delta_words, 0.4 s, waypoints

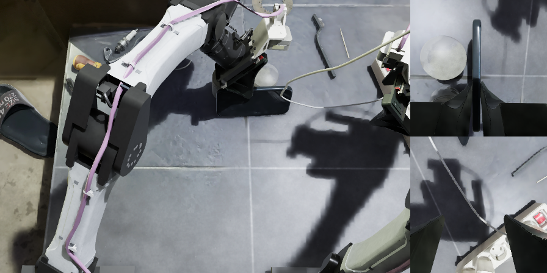R 320 712 325, -64 72 27, 39 0 92, 86. L 86 774 377, 69 70 -20, 5 -32 -95, 11. Camera 848, 0 94 34, 100 0 0

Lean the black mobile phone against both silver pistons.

R tipaway 0 open 1 L down 3 away 2 tipaway 1 close 11
